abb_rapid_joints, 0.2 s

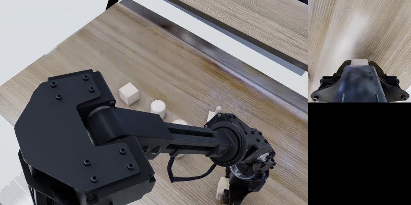R joints -24 13 31 2 46 40, 261 -119 41, 1 1 -100, -91 -41 -1, 30. Camera 15 -153 602, 45 36 -82, 63 -78 0
MoveAbsJ [-24.5,12.7,30.7,2.1,46.0,39.8], vmax, fine, tool0;
g_MoveTo 29.8;

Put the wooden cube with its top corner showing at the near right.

MoveAbsJ [-24.5,16.8,32.2,2.2,42.5,39.8], vmax, fine, tool0;
g_MoveTo 0.0;
